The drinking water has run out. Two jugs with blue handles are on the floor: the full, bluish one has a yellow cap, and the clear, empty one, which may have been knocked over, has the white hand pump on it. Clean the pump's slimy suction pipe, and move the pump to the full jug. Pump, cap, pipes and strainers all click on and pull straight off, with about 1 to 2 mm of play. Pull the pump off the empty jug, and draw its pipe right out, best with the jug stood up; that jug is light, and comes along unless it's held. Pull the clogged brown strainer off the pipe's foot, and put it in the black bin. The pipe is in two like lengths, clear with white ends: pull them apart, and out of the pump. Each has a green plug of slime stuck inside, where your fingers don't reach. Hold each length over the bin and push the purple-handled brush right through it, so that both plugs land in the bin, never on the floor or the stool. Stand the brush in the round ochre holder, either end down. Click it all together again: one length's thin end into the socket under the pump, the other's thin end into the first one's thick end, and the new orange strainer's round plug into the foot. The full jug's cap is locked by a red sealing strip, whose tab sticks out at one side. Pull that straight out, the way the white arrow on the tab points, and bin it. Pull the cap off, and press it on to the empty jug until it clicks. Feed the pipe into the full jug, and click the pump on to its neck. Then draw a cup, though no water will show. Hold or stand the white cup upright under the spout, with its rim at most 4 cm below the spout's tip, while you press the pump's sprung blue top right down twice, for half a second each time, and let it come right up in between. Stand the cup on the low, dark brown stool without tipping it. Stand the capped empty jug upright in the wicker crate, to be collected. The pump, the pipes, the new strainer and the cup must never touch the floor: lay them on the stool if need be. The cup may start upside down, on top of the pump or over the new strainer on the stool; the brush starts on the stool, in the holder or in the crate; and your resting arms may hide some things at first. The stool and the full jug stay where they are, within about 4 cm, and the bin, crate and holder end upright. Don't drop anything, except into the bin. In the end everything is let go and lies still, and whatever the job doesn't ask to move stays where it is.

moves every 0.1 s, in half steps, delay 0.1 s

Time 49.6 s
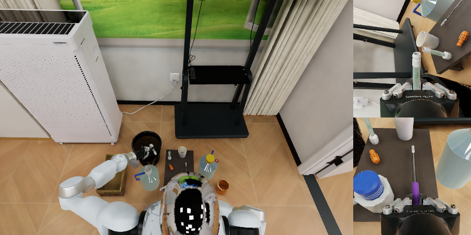C552 R526849370501581559600500499016e603760292 L466812424565543563488587452015e386723310

R498488506
R498494504
R498494504
R498494504
R498496504
R500496504
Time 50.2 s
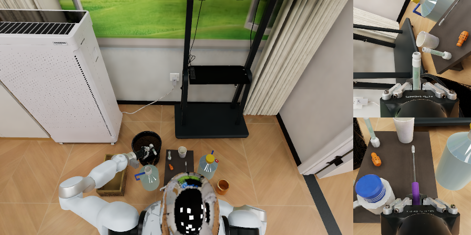C552 R525847370500581559600501499016e604760292 L466812424565543563488587452015e386723310

R500498504
hold
hold
hold
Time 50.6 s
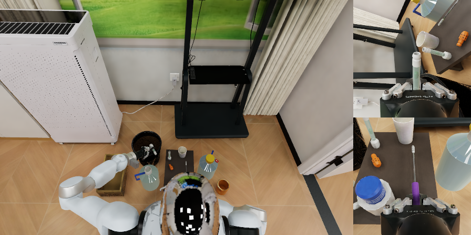C552 R525847371500581559600501499016e604759292 L466812424565543563488587452015e386723310

hold
R492480498496498502490 L498498492500502502490
R482460497494496504490 L495496486500504504490
R466416500491494513490 L493498490
R452386495487492519490
R446362501487490521490
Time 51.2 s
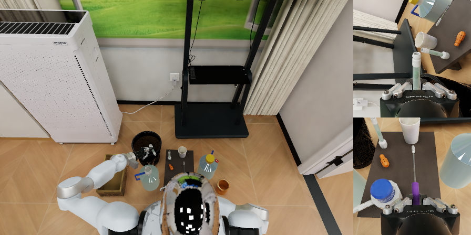C552 R521837368494585552600506502016e606758294 L465812422565544562486587453015e385722310

R442360499487490521490e501494518
R442360503487490521490e492494528
R436364497485490523490
R422372500481486527490
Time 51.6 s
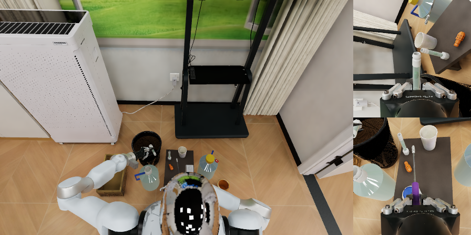C552 R510811365478589539597521507016e607755299 L465812422565544562486587453015e385722309

R406384495476482533490e486468583
R412408499476484531490e492458585
R424428506477486527490
R444458503483490519490
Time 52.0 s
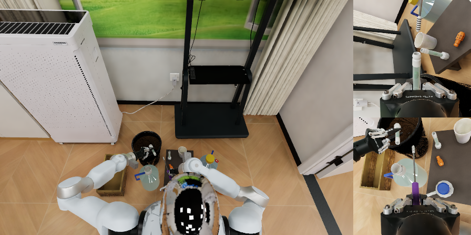C552 R491790362454587517589544513016e604750312 L465812422565544562486587453015e385722309

R464474506491494513490e504468540
R482490499496498506490e513470527
R502500506
hold
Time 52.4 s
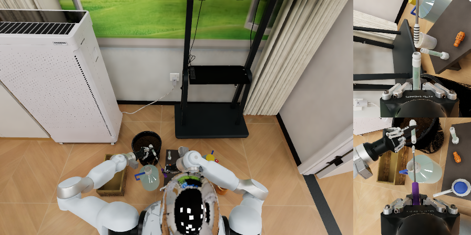C552 R485785362446584510584552513016e604746319 L465812422565544562486587453015e385722309

hold
hold
R500502506498498500490
R499502512
R499502516e512464531
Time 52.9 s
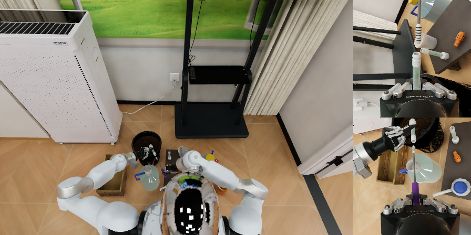C552 R485786363447584509584552513016e604745320 L465812422565544562486587453015e385722309

R497502514498498500490e516456537
R507504514
R504504506
R498504504
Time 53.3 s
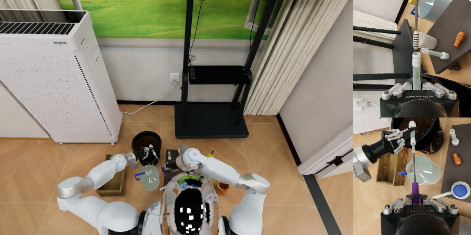C552 R485786365447584508584552513016e605739325 L465812422565544562486587453015e385722309

R495506510
R489510519e495480522
R485512523e493476528
R484518541
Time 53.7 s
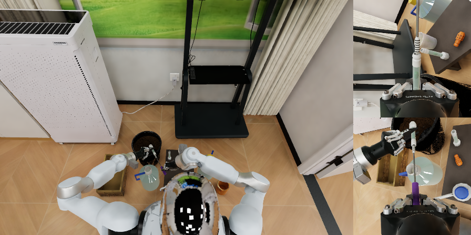C552 R483787368446584508584552513016e604738327 L465812422565544562486587453015e385722309

R477520549
R475522553
R475522555e470478538
R475524555e470470542
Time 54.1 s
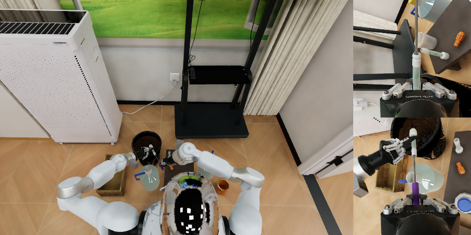C552 R479791377446584507584553513016e599736332 L465812422565544562486587453015e385722309

R477524559
R477526555
R477528555
R484526545e474470531
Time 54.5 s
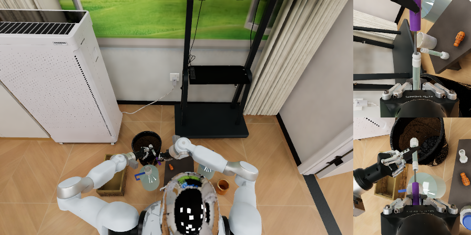C552 R473795388446584507584553514016e592733338 L465812422565544562486587453015e385722309

R488522533e482462533
R499512520
R500506506
hold
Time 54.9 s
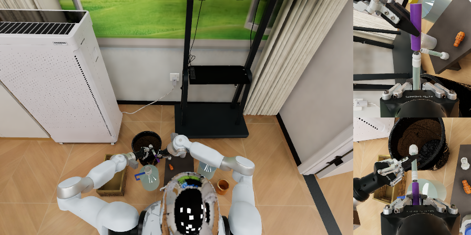C552 R471799393446584508584552514016e589728343 L465812422565544562486587453015e385722309

hold
hold
hold
R507494484
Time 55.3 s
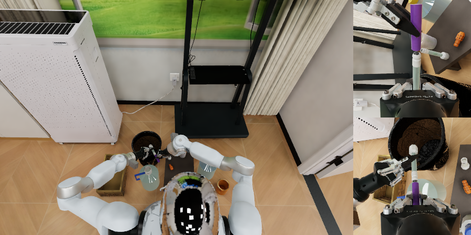C552 R471799394447584508584552513016e589728343 L465812422565544562486587453015e385722309

R514486467
R529474440
R538468422e567476480
R541464414e571474476
